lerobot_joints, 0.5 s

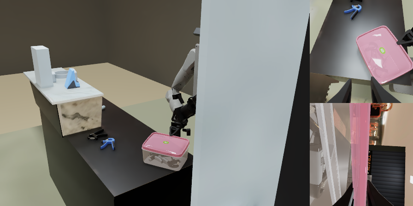R joints -7 -35 61 113 65 -30 1, 436 68 134, 83 54 -12, 9 7 99, 17. L joints 79 75 -83 -96 51 17 63, 581 299 376, 13 -75 -64, -99 -17 0, 26. Torso joints -128. Base. Head 0 55. Camera 1363 1347 937, -50 -80 -34, -85 53 0
{"right_j1.pos": -7.2, "right_j2.pos": -35.3, "right_j3.pos": 61.4, "right_j4.pos": 113.0, "right_j5.pos": 65.4, "right_j6.pos": -30.0, "right_j7.pos": 1.0, "right_grip.pos": 19, "left_j1.pos": 79.4, "left_j2.pos": 74.9, "left_j3.pos": -83.2, "left_j4.pos": -96.3, "left_j5.pos": 51.2, "left_j6.pos": 16.7, "left_j7.pos": 63.4, "left_grip.pos": 29, "t1.pos": -127.8, "forward.pos": 0.0, "left.pos": 0.0, "turn_left.pos": 0.0, "pan.pos": 0.0, "tilt.pos": 55.0}

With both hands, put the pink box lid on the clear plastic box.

{"right_j1.pos": -7.2, "right_j2.pos": -35.2, "right_j3.pos": 61.3, "right_j4.pos": 113.0, "right_j5.pos": 64.5, "right_j6.pos": -30.1, "right_j7.pos": 1.4, "right_grip.pos": 0, "left_j1.pos": 79.4, "left_j2.pos": 74.9, "left_j3.pos": -83.2, "left_j4.pos": -96.3, "left_j5.pos": 51.2, "left_j6.pos": 16.7, "left_j7.pos": 63.4, "left_grip.pos": 29, "t1.pos": -127.8, "forward.pos": 0.0, "left.pos": 0.0, "turn_left.pos": 0.0, "pan.pos": 0.0, "tilt.pos": 55.2}
